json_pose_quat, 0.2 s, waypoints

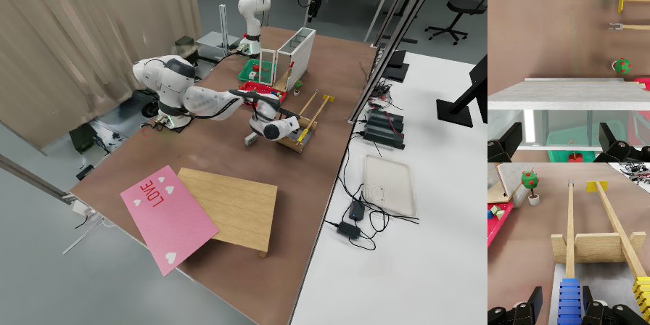R 659 -292 59, 3 82 -57, 100 -6 -2, 50. L 519 291 403, -1 1 -100, -4 -100 -1, 87. Camera 846 -1158 864, -30 51 -81, 87 48 -2
{"right": {"position": [0.659, -0.292, 0.059], "rotation": [0.324, -0.649, -0.605, -0.329], "gripper": 0.050}, "left": {"position": [0.519, 0.291, 0.403], "rotation": [0.003, -1.000, 0.021, 0.003], "gripper": 0.087}}

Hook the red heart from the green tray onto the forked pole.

{"right": {"position": [0.668, -0.293, 0.057], "rotation": [0.316, -0.651, -0.602, -0.338]}, "left": {"gripper": 0.088}}
